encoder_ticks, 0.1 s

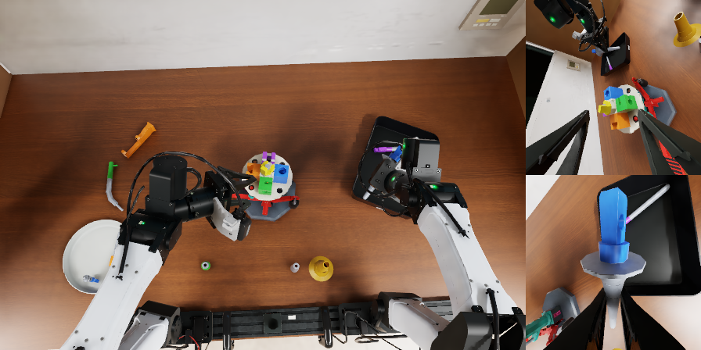R joints -5 74 49 -35 -2 31, 314 -271 133, 50 0 -87, -50 -81 -29, 19. L joints -15 65 44 -19 45 95, 262 51 221, 32 -83 -45, -55 22 -80, 63. Camera 30 31 903, 37 -2 -93, -5 -100 0
1986,2891,2605,1646,2020,2399,19,1879,2782,2543,1835,2557,3133,63

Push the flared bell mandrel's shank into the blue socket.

2075,2815,2619,1612,2139,2201,0,1879,2782,2543,1835,2557,3133,64
